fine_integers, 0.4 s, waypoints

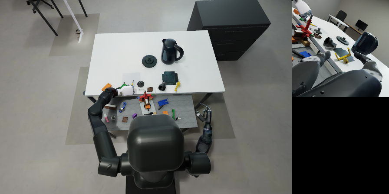R 354 -357 155, 75 66 -3, 58 -64 51, 44, tips -1 95 168, -4 159 182, -10 98 117, -31 99 119, -48 100 120. L 578 161 25, 70 -10 -71, -19 -98 -4, 12, tips -7 115 157, -7 156 166, 8 110 110, 33 113 109, 41 114 111. Camera 40 24 1092, 40 1 -92, -2 -100 -2
35389,-35677,15474,-17520,-12747,-20931,4398,-55,9508,16823,-393,15924,18203,-964,9769,11696,-3061,9886,11889,-4783,10038,12039,57790,16093,2459,28588,-3002,11873,1215,-693,11501,15664,-657,15558,16552,783,10954,10963,3266,11274,10934,4128,11426,11089

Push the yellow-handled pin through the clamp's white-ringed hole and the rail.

35387,-35698,15496,-17520,-12739,-20944,5014,-52,9562,16804,-386,15838,18204,-964,9769,11695,-3061,9886,11889,-4783,10038,12039,58013,16239,4263,28588,-2870,11970,0,-696,11458,15679,-656,15607,16565,783,10954,10963,3266,11274,10934,4128,11426,11089
